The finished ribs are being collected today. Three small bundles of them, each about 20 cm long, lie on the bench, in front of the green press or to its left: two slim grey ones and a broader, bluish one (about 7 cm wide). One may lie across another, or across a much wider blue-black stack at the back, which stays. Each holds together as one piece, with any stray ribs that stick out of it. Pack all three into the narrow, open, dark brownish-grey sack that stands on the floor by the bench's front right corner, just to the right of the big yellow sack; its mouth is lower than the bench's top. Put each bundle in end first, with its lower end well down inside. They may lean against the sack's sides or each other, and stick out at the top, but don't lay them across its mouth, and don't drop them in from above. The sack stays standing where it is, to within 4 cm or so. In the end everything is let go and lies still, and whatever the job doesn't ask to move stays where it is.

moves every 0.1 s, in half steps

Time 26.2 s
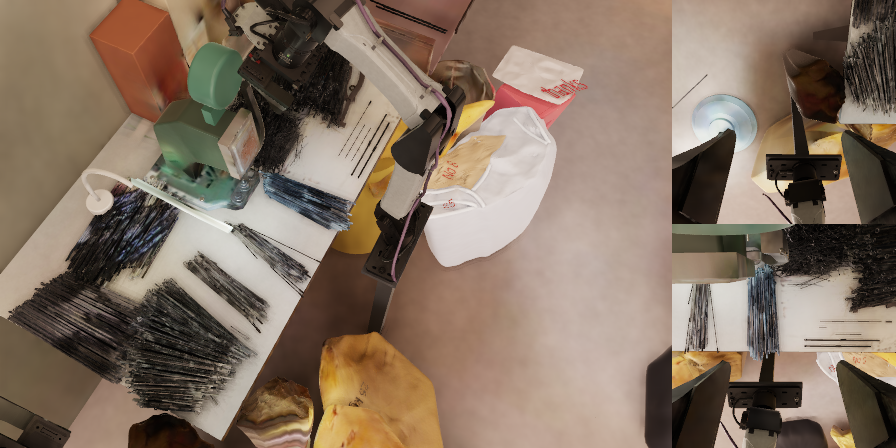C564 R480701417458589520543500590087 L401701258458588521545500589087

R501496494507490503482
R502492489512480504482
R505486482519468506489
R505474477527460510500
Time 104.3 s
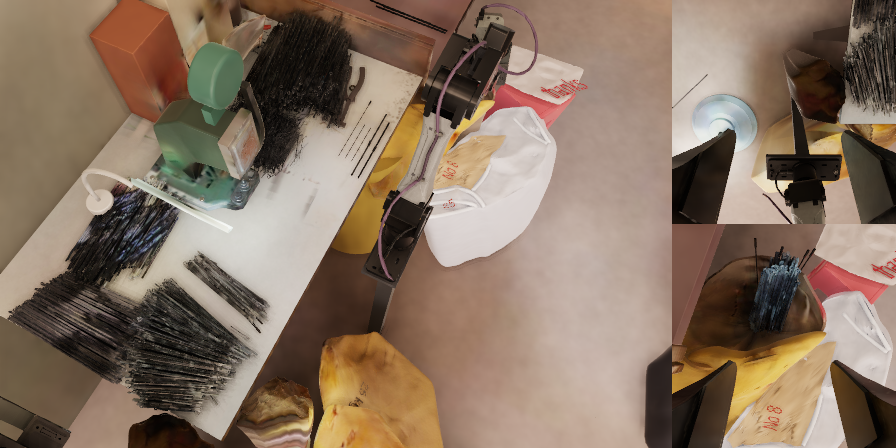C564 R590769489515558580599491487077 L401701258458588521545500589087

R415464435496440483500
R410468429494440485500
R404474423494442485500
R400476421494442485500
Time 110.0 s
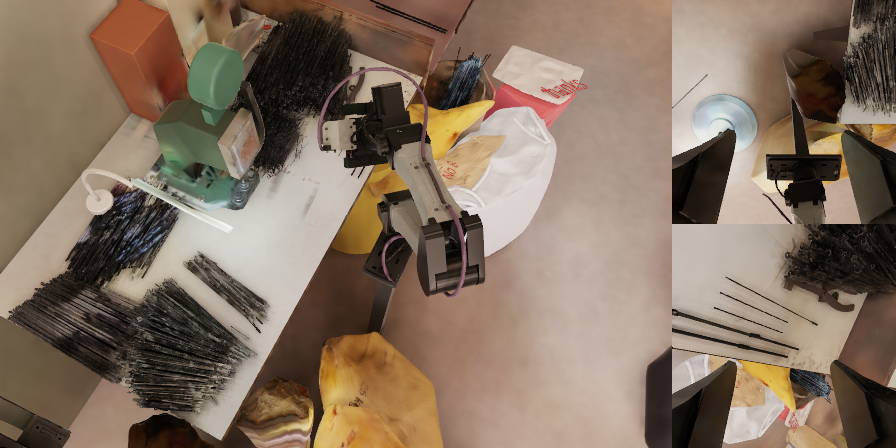C564 R517754431454571553490437577077 L401701258458588521545500589087

R474512452504470468500
R473510455506470467500
R473510455509468467500
R476508459510468469500
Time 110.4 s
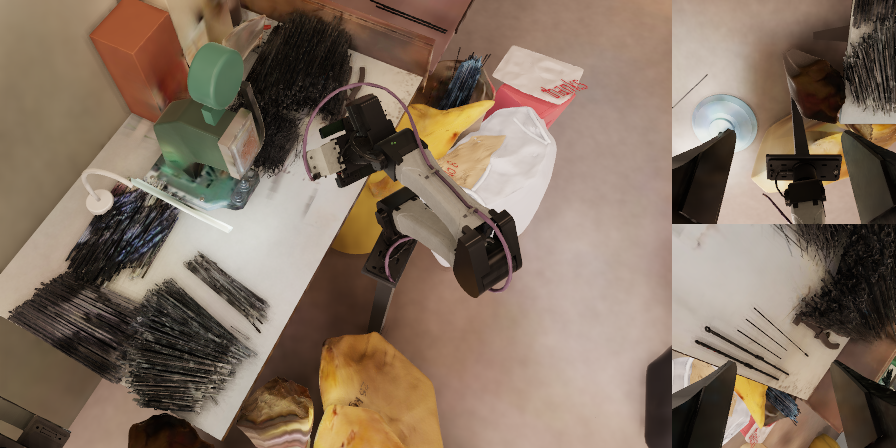C564 R507753422450574544465436568077 L401701258458588521545500589087

R475504461512470472500
R472504461513468474500
R469502460514468475500
R469500460515468477500
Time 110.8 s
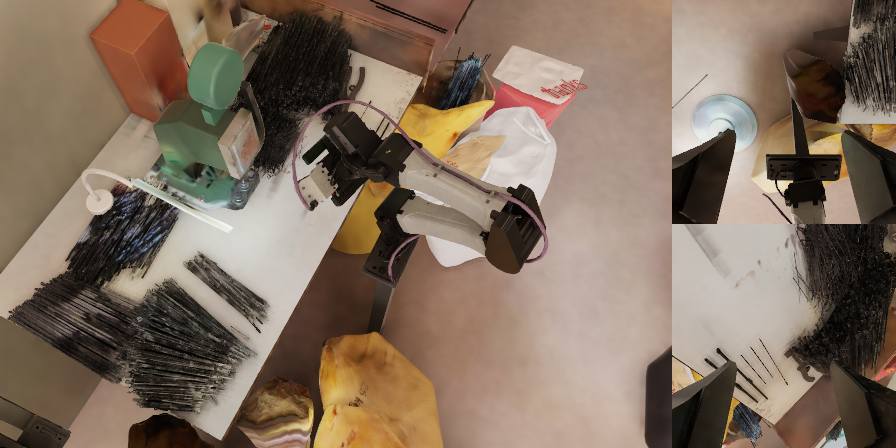C564 R498754412446577534442437552077 L401701258458588521545500589087

R469500460517468478500
R468502461517468478500
R467500460517470478500
R464498459516470481500
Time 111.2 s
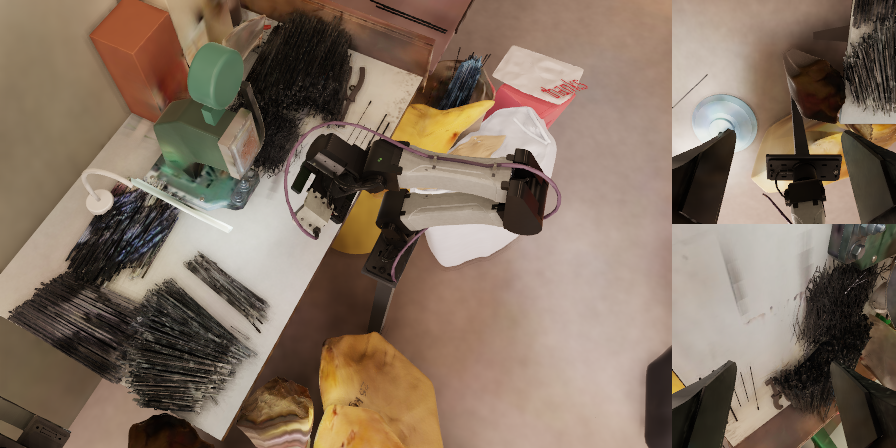C564 R491757401447582523424442531077 L401701258458588521545500589087

R460494457518468485500
R456486458519468489500
R450482457519466492500
R444480456520466493500
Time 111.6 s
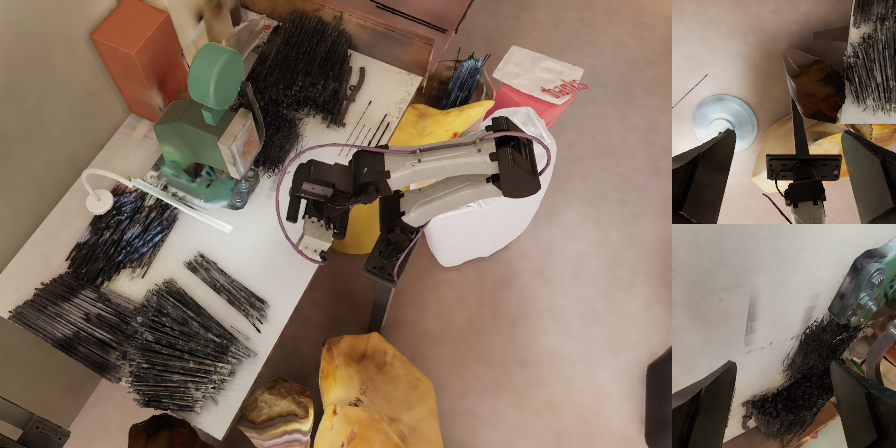C564 R487760390452587514413451508077 L401701258458588521545500589087

R442480453521464495500
R439480448521462495500
R439482445520462498500
R438484443520460498500
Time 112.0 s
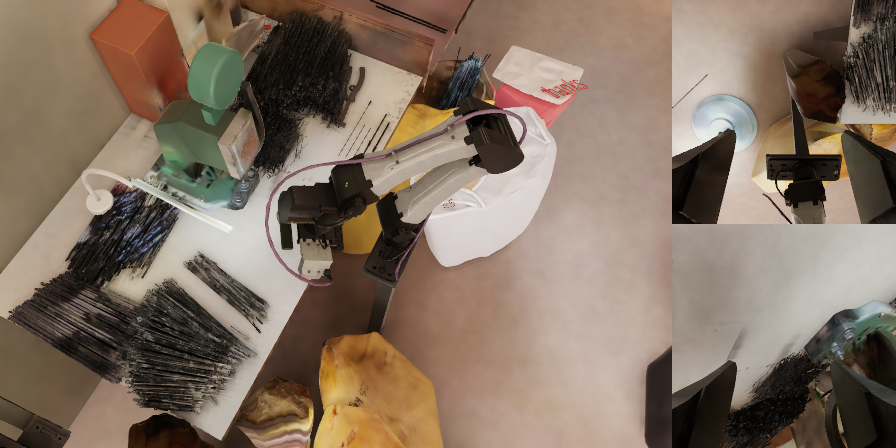C564 R482762379458591508410460484077 L401701258458588521545500589087

R440486442520460498500
R438486441520458498500
R439488438522458497500
R441494437521456495500
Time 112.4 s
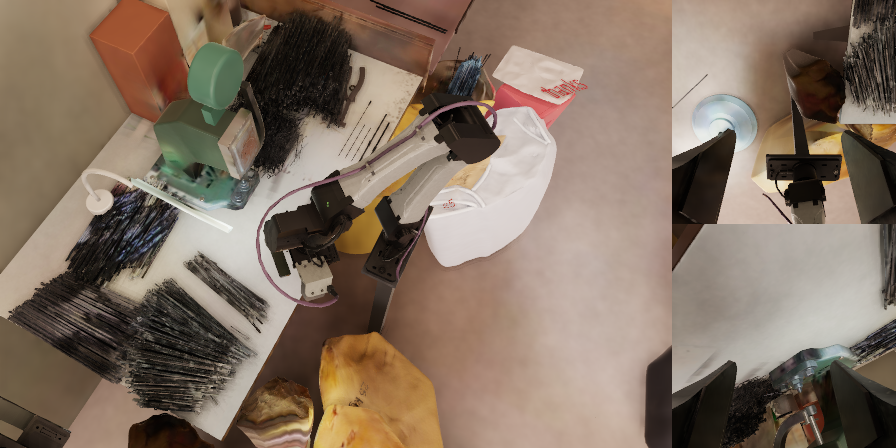C564 R476764368464593504414469459077 L401701258458588521545500589087

R445496436523456494500
R445498436523454494500
R447502432521452492500
R450504433521452492500
